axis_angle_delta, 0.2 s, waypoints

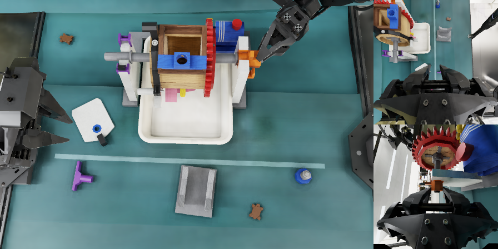R 183 -142 146, -70 70 -16, 23 1 -97, 33. L -22 219 253, 0 -58 -82, -100 1 0, 27. Camera -176 0 785, 30 2 -95, 3 -100 -1

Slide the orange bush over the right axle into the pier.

right position: -0.1 0.3 0.0; rotation: -0.03 -1.00 -0.09 11.3; gripper: 2.2
left position: 0.0 0.0 0.0; rotation: -0.91 -0.27 0.32 0.1; gripper: 2.7
